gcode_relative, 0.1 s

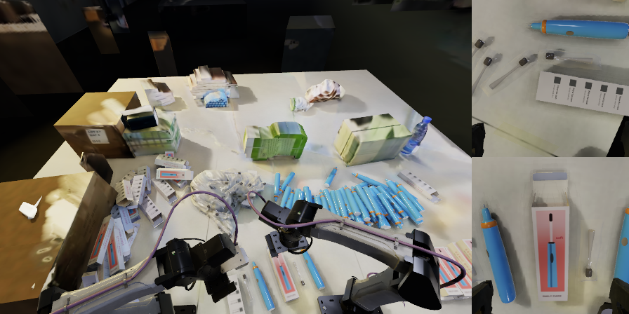R 160 -99 163, 7 2 -100, 19 -98 0, 73. L 87 99 199, 15 -36 -92, -93 -36 -1, 86. Camera -98 61 882, 70 -2 -71, -5 -100 -2

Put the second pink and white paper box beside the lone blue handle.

M2
